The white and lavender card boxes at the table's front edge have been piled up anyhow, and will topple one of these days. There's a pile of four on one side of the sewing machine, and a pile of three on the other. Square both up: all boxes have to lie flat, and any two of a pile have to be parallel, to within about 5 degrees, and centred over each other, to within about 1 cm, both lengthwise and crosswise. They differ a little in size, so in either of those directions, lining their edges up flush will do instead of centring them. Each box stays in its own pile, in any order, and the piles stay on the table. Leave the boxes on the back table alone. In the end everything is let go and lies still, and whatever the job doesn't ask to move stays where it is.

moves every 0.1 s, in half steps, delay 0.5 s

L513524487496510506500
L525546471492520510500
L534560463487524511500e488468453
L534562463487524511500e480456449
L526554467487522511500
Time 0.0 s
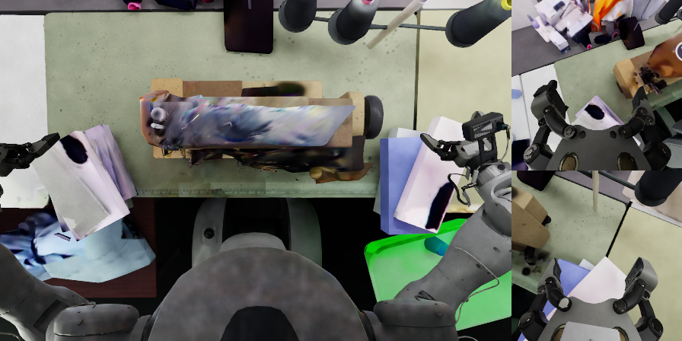C594 R615685265474560576594499533121e596669153 L397649263531555577593498464121e394655155

L525554469488520509500
L530556467487522511500
L527552469490520510500e481458471
L527550469490520510500e477452471
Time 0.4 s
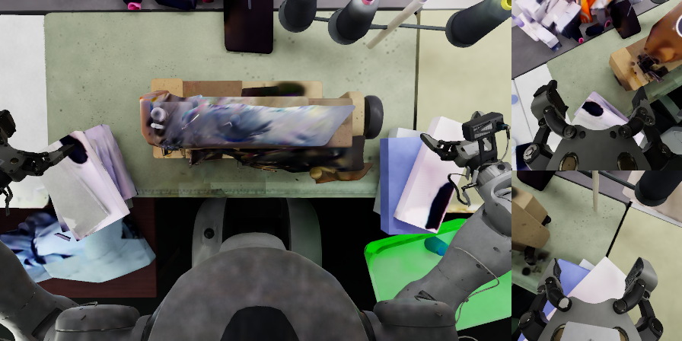C594 R615685265474560576594499533121e596669153 L401657257537561570587502452121e393653151

L528560461487524513500
L527552469490522510500
L529550471490520510500e488478493
L527550469489522512500e486474493
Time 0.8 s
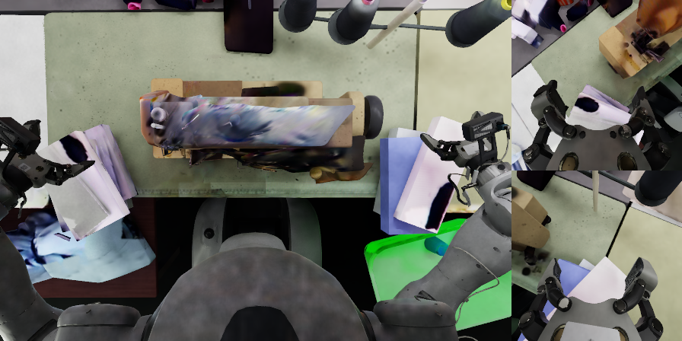C594 R615685265474560576594499533121e596669153 L405668250542569559579505439121e391648146

L528548467490522510500
L517528483494512504500
L515522487496508504500
L513524487496510506500e486474497
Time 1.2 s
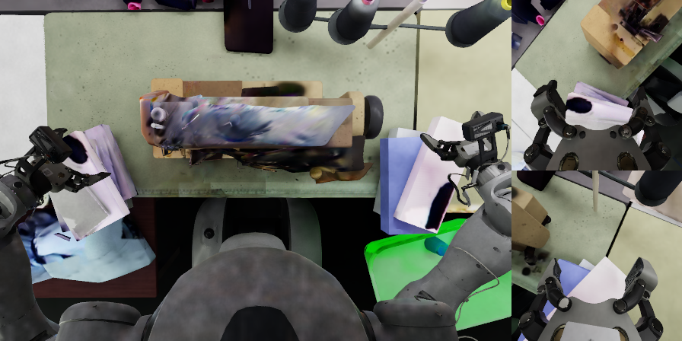C594 R615685265474560576594499533121e596669153 L410678243544576548568506427121e389643142

L515522485496510504500e482468497
L511522484494508504500
L509518486496508504500
L508512490498506502500
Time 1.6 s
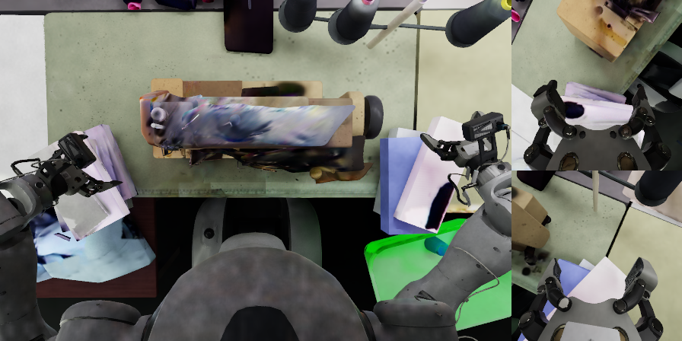C594 R615685265474560576594499533121e596669153 L413686238545581538559505420121e387640142

L508508494498504502500e484470501
L506508494e480460501
L502510490498506502500
L504510492498504502500
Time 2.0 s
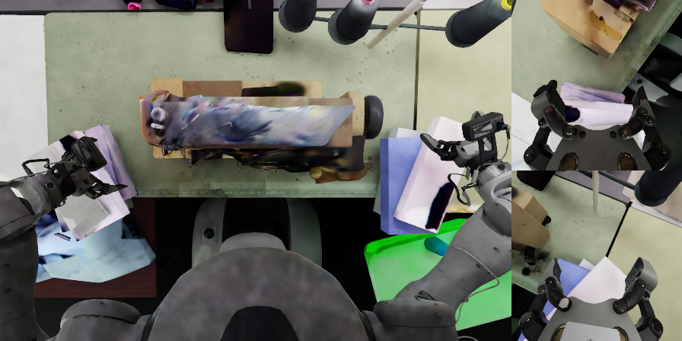C594 R615685265474560576594499533121e596669153 L414690235544583533554505416121e385636142

L504510494498504502500e486474505
L502506496e486474505
L498504496
hold
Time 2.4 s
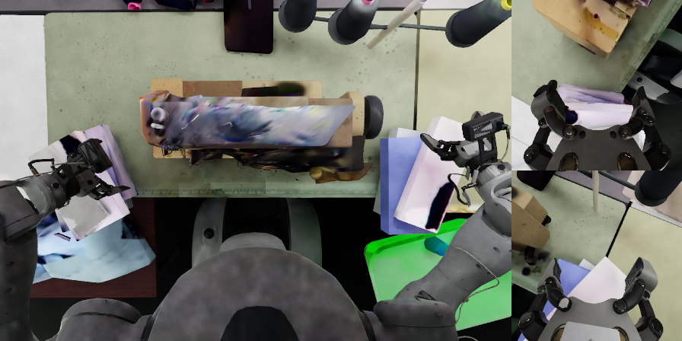C594 R615685265474560576594499533121e596669153 L415691234544584531552505414121e383632142

hold
hold
L503516488498506504500
L505530474494512508500
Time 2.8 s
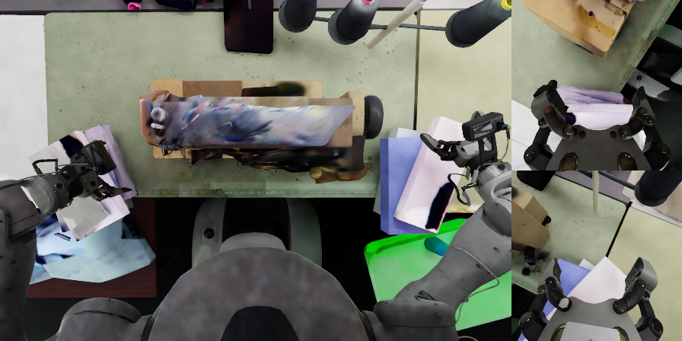C594 R615685265474560576594499533121e596669153 L416693233545585529549504413121e381628143

L512544462490518510500e485474511
L514550459490522510500e479466517
L510552452490522510500
L506550454490518510500
L495528470494510504500e490474508
L485508481e490466502
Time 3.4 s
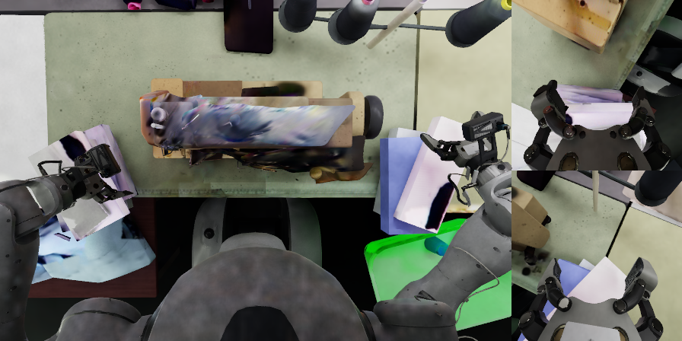C594 R615685265474560576594499533121e596669153 L416697230543587525545504411121e381628143

L473502481498504502500
L475502477498506502500
L479502477498510502500
L479502473498514502500e487446511
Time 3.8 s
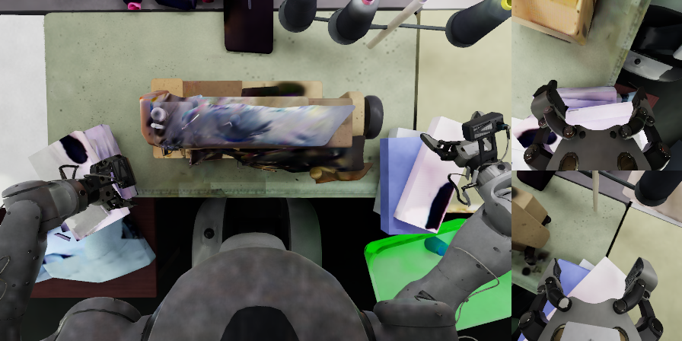C594 R615685265474560576594499533121e596669153 L416706221539591514532501405121e378624145

L487502481498510500500e489460512
L487504481498508502500
L487502483500508502500
L487502483500508500500
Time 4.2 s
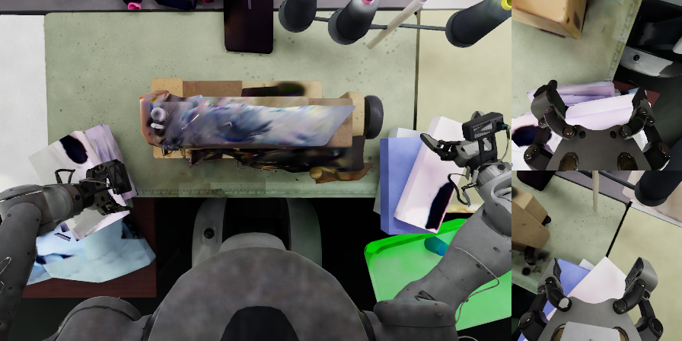C594 R615685265474560576594499533121e596669153 L412706218540591512528501404121e377617145

L491502488
L490502490498504502500
L490500490498506502500
L490502490498506500500
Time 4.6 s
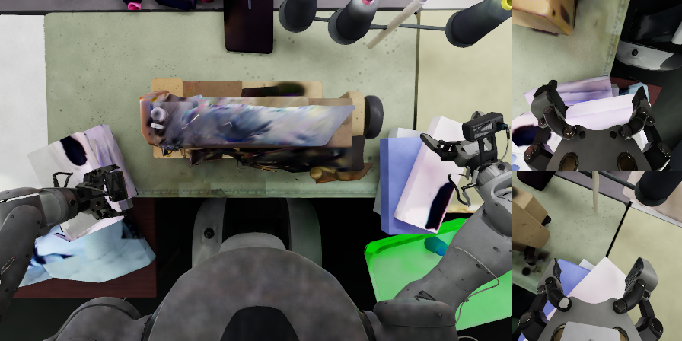C594 R615685265474560576594499533121e596669153 L409706214541591509521501402121e375611146

L490502490498506500500
L490502490
L492500492500504502500
L494500494
